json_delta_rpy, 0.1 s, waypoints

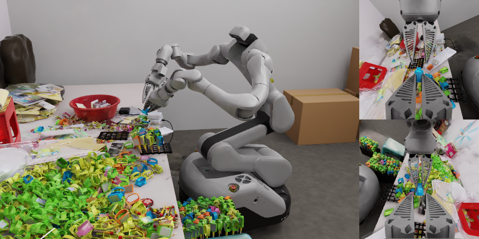R 512 -100 266, 47 52 -71, 86 -8 50, 40. L 532 -45 246, 30 -71 -64, -86 9 -50, 16. Camera 972 1692 839, -32 -88 -34, -94 34 0

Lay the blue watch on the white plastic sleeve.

{"right": {"position": {"x": 1.4, "y": -1.7, "z": -0.1}, "rotation": {"roll": 0.3, "pitch": 0.4, "yaw": -1.0}}, "left": {"position": {"x": 0.9, "y": 0.0, "z": -0.1}, "rotation": {"roll": -0.3, "pitch": 0.0, "yaw": 0.6}, "grip": 0.08}}
